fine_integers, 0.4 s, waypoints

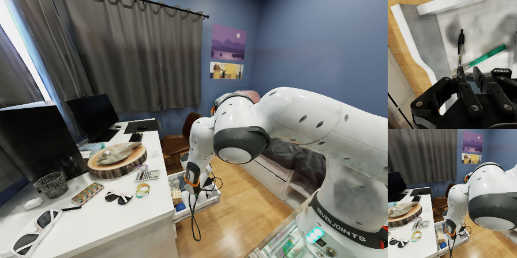R 511 174 -182, 7 -37 -93, 27 90 -34, 23. Camera 1 476 523, 83 -40 -39, -44 -90 -1
51085,17428,-18175,3849,29513,-5474,2270

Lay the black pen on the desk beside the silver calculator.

50353,15625,-20774,4423,29541,-5575,2266
